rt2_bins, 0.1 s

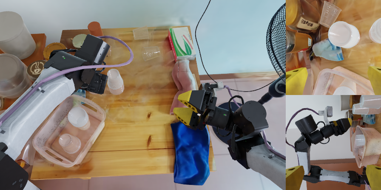R 285 -87 224, 31 95 1, -5 3 -100, 81. L 391 216 172, 42 28 -86, -10 -93 -34, 82. Camera 45 10 795, 43 1 -90, 3 -100 0

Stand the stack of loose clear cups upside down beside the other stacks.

0 128 128 128 128 128 128 39 121 134 127 123 140 123 32
